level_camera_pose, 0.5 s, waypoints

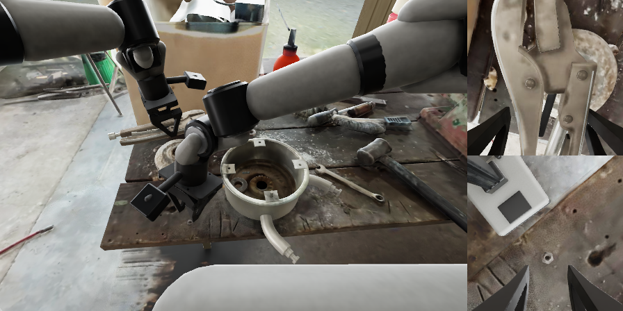R -89 407 240, -15 96 -22, -82 0 58, 34. L -157 352 445, 9 100 4, 43 0 -90, 64. Base. Camera 452, 0 72 70, 100 0 0
R478602310485596478418500558034 L461588361509600504543500410064 B500500500

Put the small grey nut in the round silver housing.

R478609310485596478418500558036 L461588361509600504543500410023
